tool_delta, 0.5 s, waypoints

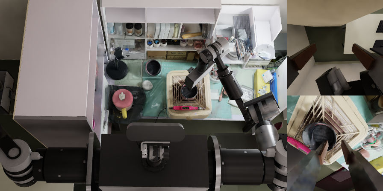R 247 1687 656, -1 100 0, 72 0 70, 28. L -509 1411 463, 0 100 -2, -3 -2 -100, 74. Camera 1830, 0 94 33, 100 0 0

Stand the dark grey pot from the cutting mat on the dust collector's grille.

R502501448500501500499
